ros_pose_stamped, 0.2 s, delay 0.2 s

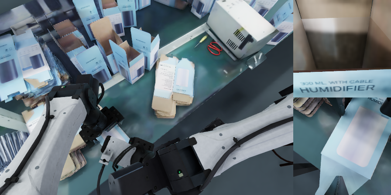R 136 54 123, 46 33 -82, 59 -81 0, 0. L 243 67 64, -20 -3 -98, 14 -99 0, 93. Camera 94 5 596, 31 -22 -93, -58 -81 0
right_pose: {position: {x: 0.1365, y: 0.0540, z: 0.1231}, orientation: {x: -0.908, y: -0.295, z: -0.282, w: 0.091}}
right_gripper: {position: 0.0000}
left_pose: {position: {x: 0.2427, y: 0.0668, z: 0.0644}, orientation: {x: 0.992, y: 0.069, z: -0.103, w: 0.007}}
left_gripper: {position: 0.0929}

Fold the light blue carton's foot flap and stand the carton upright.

right_pose: {position: {x: 0.1356, y: 0.0539, z: 0.1232}, orientation: {x: -0.906, y: -0.303, z: -0.281, w: 0.091}}
left_pose: {position: {x: 0.2339, y: 0.0722, z: 0.0612}, orientation: {x: 0.991, y: 0.069, z: -0.111, w: 0.002}}
left_gripper: {position: 0.0834}
